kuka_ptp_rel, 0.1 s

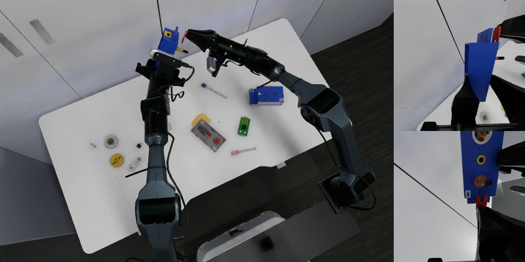R joints 12 139 -111 -47 -55 -102, 601 -30 423, 60 75 27, -73 39 55, 11. L joints -21 119 -105 -12 19 36, 576 75 381, 77 -38 -51, -57 -76 -31, 46. Camera 132 192 1229, 23 -13 -96, -43 -90 2

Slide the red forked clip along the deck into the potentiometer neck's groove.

R: PTP_REL {A1 0.18, A2 0.51, A3 -0.56, A4 0.11, A5 -0.06, A6 -0.20}
R: GRIP(0.0)
L: GRIP(30.5)
